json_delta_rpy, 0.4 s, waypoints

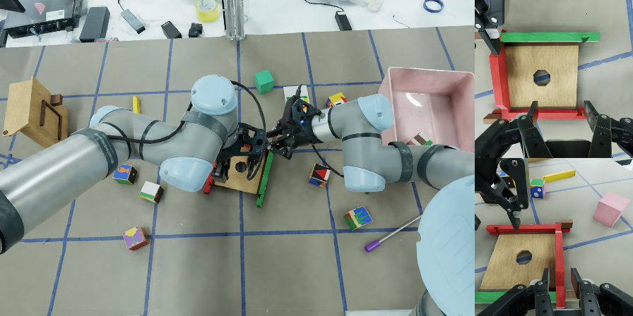R 556 -83 71, 19 68 -71, 96 -27 0, 35. L 478 27 88, 0 -1 -100, -96 27 0, 66. Camera 177 -20 801, 41 3 -91, -2 -100 -4

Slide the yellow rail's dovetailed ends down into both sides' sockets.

{"right": {"position": {"x": -0.2, "y": -2.8, "z": 2.7}, "rotation": {"roll": 0.1, "pitch": -0.1, "yaw": 0.1}, "grip": 0.41}, "left": {"position": {"x": 2.6, "y": 2.7, "z": 7.3}, "rotation": {"roll": 0.0, "pitch": -0.1, "yaw": 0.0}, "grip": 0.74}}
